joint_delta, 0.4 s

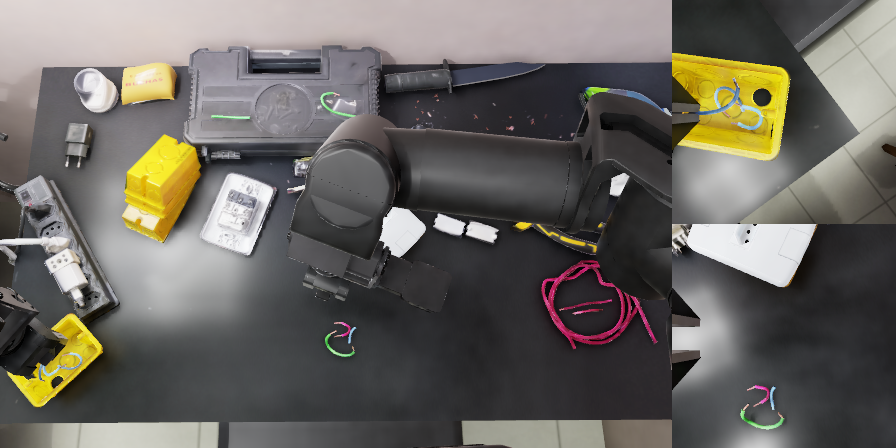R joints -71 -14 91 -93 63 -75 54, 308 8 103, 8 3 -100, -93 36 -7, 18. L joints 125 93 94 -124 -103 -63 -10, 218 394 68, 1 1 -100, 61 79 1, 1. Camera 150 6 862, 28 0 -96, -1 -100 0

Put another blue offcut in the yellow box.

R522500574430397608611501 L528532467512371527572513
